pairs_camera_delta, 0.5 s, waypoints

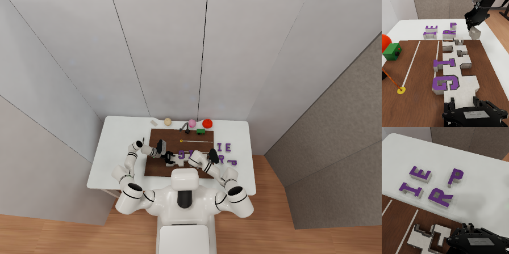R 159 288 1407, 40 32 86, 30 84 -45, 9. L -128 233 1459, 65 35 68, 2 88 -47, 44. Camera 1452, 1 -48 -88

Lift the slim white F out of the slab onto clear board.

R: position x=+0 y=+28 z=+13 rotation rx=-0.3 ry=+8.3 rz=+15.1 grip=-9 | L: position x=-6 y=+5 z=+5 rotation rx=-0.3 ry=-1.2 rz=+0.5 grip=-1
